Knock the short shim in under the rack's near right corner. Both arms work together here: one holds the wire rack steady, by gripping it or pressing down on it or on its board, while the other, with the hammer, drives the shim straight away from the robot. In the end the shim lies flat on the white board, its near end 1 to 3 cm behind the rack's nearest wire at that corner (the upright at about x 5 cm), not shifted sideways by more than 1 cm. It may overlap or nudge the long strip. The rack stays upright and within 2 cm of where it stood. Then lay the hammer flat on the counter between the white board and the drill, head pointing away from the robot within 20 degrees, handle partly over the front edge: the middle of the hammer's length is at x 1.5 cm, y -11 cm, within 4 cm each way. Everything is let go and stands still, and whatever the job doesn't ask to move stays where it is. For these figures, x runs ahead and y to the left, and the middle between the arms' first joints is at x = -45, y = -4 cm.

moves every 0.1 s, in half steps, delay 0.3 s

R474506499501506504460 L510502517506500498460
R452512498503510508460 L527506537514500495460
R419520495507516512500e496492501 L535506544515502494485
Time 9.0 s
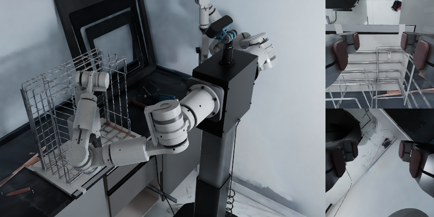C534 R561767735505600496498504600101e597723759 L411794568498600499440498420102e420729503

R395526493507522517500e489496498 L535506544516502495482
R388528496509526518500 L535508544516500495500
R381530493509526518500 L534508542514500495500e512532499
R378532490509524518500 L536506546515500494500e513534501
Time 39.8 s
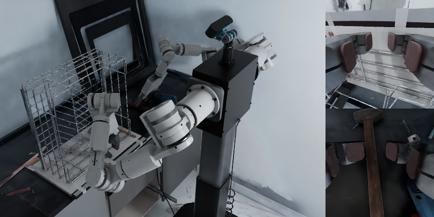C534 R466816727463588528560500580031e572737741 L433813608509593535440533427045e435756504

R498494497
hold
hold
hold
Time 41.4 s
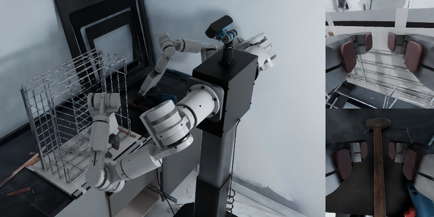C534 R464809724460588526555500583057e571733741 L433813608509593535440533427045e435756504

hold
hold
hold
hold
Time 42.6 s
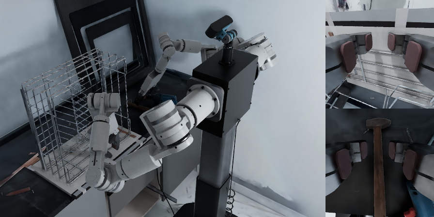C534 R464809724460588526555500583059e571733741 L433813608509593535440533427045e435756504

hold
hold
hold
hold
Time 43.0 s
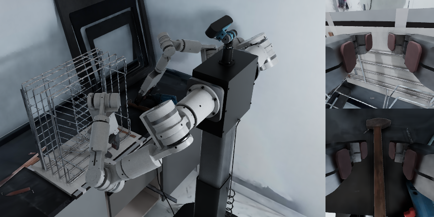C534 R464809724460588526555500583059e571733741 L433813608509593535440533427045e435756504

hold
hold
hold
hold
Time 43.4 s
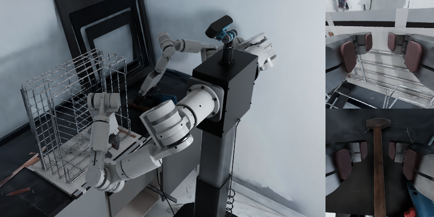C534 R464809724460588526555500583059e571733741 L433813608509593535440533427045e435756504

hold
hold
hold
hold
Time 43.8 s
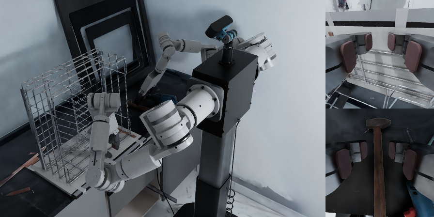C534 R464809724460588526555500583060e571733741 L433813608509593535440533427045e435756504

hold
hold
hold
hold
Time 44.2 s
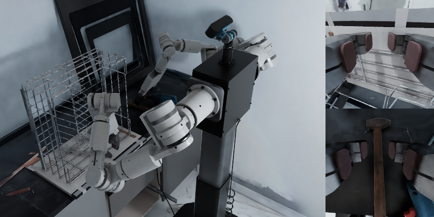C534 R464809724460588526555500583059e571733741 L433813608509593535440533427045e435756504

hold
hold
hold
hold
